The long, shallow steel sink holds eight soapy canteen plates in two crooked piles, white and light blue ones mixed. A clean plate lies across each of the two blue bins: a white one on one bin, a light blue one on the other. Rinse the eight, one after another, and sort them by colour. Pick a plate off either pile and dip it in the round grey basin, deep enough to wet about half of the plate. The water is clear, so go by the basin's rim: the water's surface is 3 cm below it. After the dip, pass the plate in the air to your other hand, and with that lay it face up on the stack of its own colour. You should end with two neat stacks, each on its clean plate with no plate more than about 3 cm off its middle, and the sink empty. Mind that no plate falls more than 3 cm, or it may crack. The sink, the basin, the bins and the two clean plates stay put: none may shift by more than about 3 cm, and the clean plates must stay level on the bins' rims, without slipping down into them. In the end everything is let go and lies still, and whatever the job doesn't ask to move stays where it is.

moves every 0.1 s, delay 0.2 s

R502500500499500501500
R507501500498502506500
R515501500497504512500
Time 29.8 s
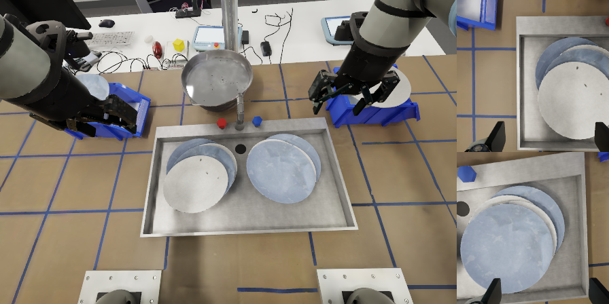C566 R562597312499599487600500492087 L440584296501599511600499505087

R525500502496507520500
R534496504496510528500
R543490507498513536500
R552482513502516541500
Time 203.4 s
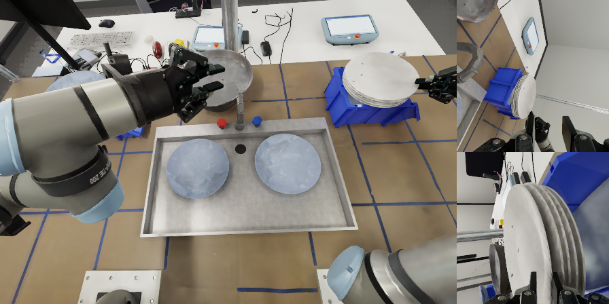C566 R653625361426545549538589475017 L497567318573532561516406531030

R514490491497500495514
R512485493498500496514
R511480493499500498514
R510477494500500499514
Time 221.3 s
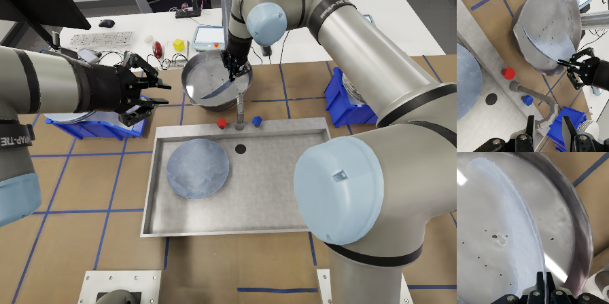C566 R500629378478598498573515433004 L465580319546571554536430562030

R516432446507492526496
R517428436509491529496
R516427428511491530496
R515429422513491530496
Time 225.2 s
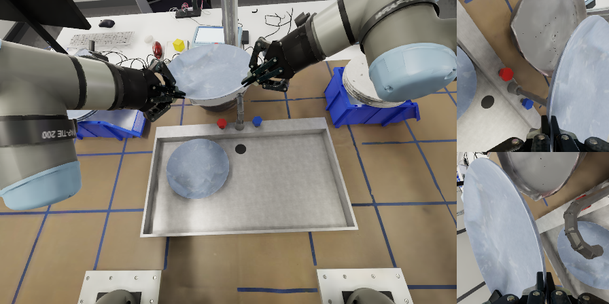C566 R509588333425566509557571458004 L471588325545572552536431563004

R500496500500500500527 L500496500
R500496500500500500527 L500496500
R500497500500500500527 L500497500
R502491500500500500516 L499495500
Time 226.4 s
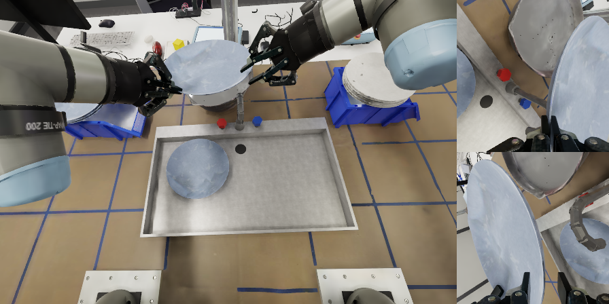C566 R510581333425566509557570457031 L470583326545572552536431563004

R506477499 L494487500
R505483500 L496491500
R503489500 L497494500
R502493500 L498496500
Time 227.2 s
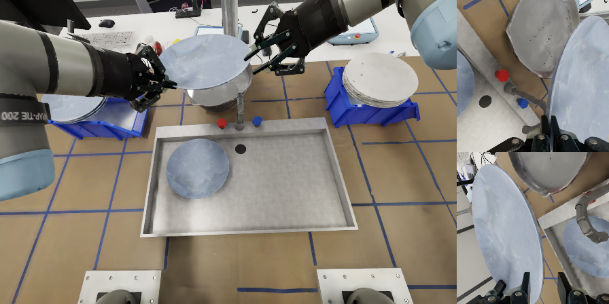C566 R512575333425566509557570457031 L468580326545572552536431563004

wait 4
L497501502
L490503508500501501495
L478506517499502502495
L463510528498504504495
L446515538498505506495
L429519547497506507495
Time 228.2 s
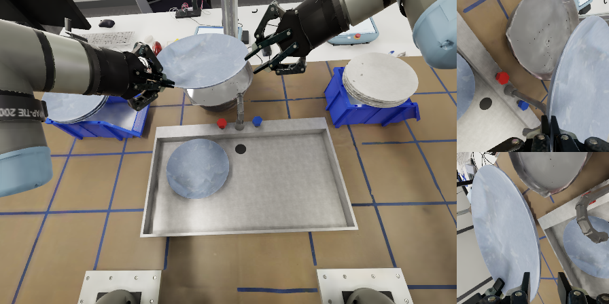C566 R512574333425566509557571457031 L465580328545573552538432563004

L412523553497507507495
L396527556497508507495
L381530556497509506495
L405524542498507504495
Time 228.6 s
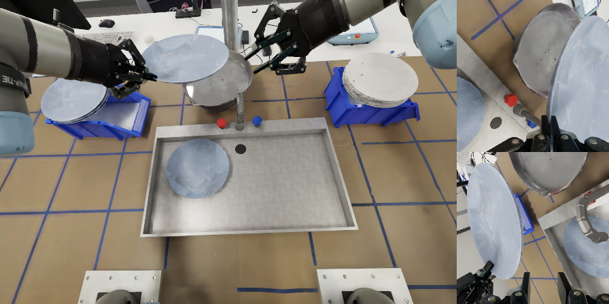C566 R512574333425566509557571458031 L447585340543576548545436562004

L395526538498508503495
L385528534499508502495
L367532531500509501495
L392526523500507500495
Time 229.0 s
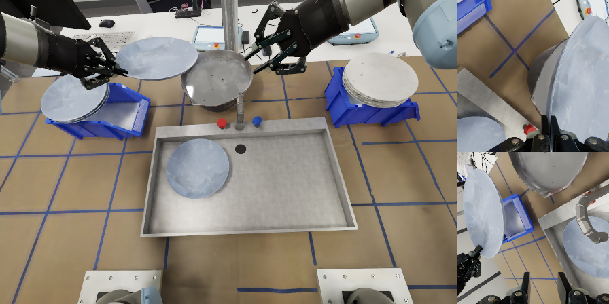C566 R512574333425566509557571458031 L422591350544579543551439560004

L383528518502507499495
L377530511503507498495
L402524507502506498495
L392526502503506498495
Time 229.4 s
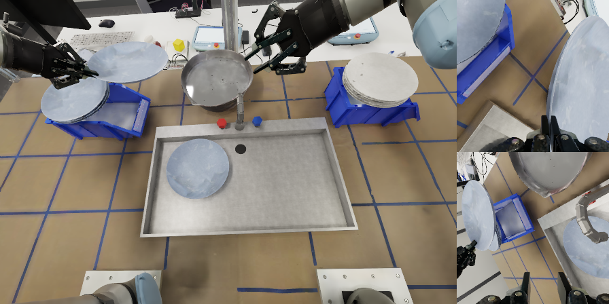C566 R512574333425566509557571458031 L393598356546579541555438556004

L388527496504506497495
L380529490506505497495
L379530485507505497495
L386529481508504497495
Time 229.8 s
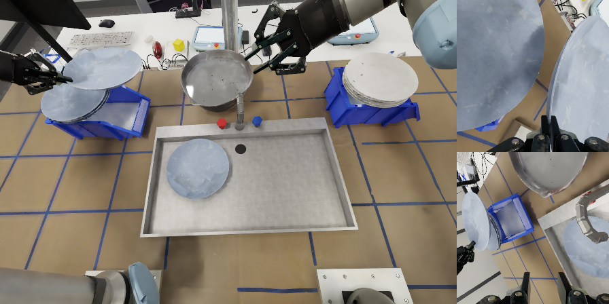C566 R512574333425566509557571458031 L367604356550577541557436551004

L400526480507503497495
L418521481506502497495
L440516485505501498495
L461511489503501498495
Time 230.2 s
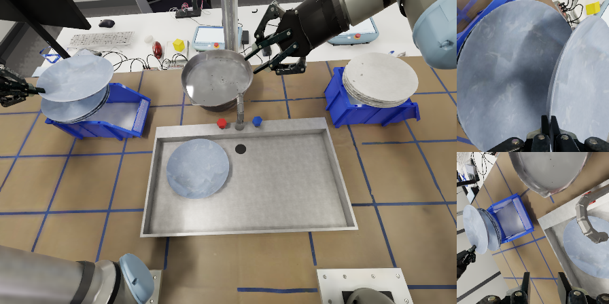C566 R512574333425566509557571458031 L340610352553573544557431546004

L478507494
L489504497
L495502499
L498502499
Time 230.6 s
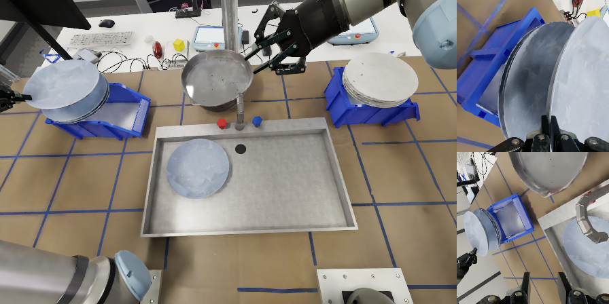C566 R512574333425566509557571458031 L331612350554571545556430543004

hold
hold
hold
hold
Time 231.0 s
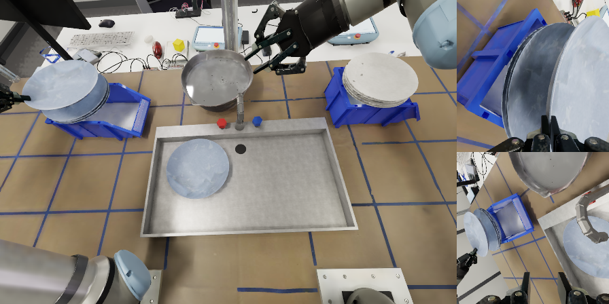C566 R512574333425566509557571458031 L331613349555571545556429543004

hold
L501506501
L502512502
L502517502
L503521503
L504522503
L503519502
L502516502
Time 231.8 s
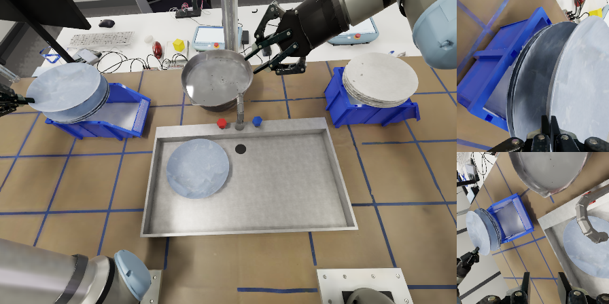C566 R512574333425566509557571457031 L331617350555571545556429543004

L502512501500500500514
L501509501500500500509
L501506501500500500509
L501503500500500501509
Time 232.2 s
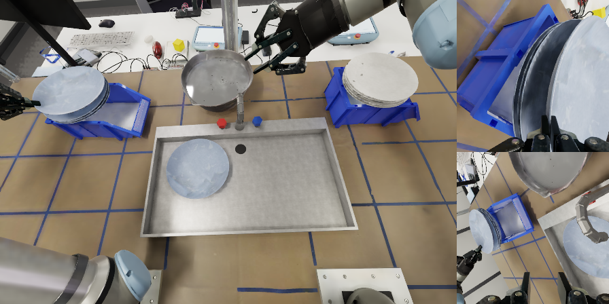C566 R512574333425566509557571457031 L331621350555571545556429543004

L501502500500500501507
hold
L496498496
L492495493
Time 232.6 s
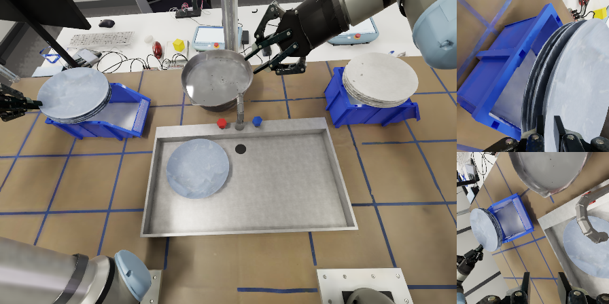C566 R512574333425566509557571457031 L332622350554571545556429543013

L489493491
L486493489
L486492489
L487493491
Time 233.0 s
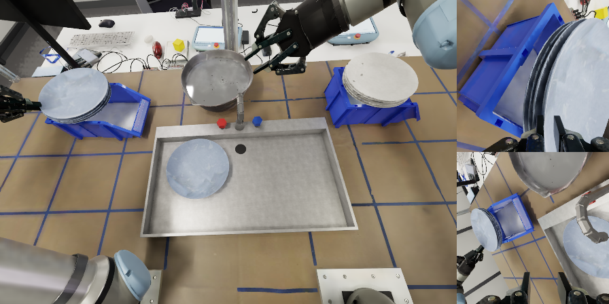C566 R512574333425566509557571457031 L330621349554571545556430543013

L488489491500500500518
L489485492500500500518
L489481492500500500518
L489479492500500500518
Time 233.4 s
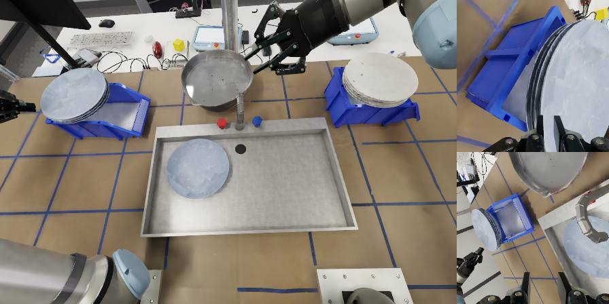C566 R512574333425566509557571457031 L327620346554571545556430543013

L489477491500500500511
L490480492
L492484494
L495489496
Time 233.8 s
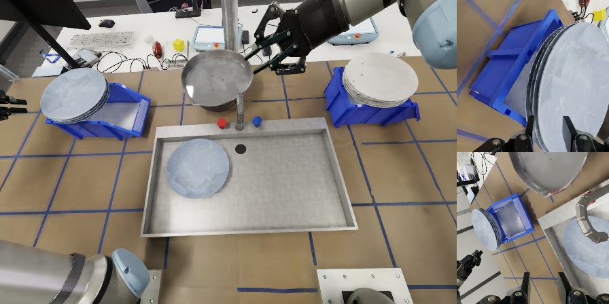C566 R512574333425566509557571457031 L325615345554571545556430543031

L497493498
L498496499
L498497499
L498497499
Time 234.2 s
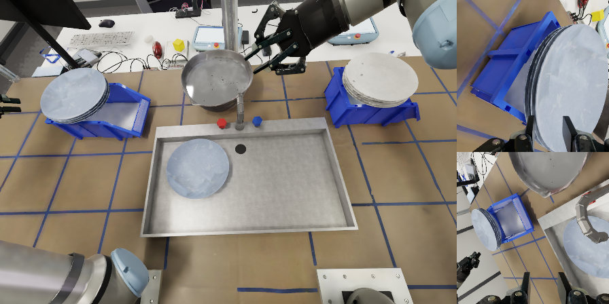C566 R512574333425566509557571457031 L324613344554571545556430543031

L499498500
L499498500
hold
hold
hold
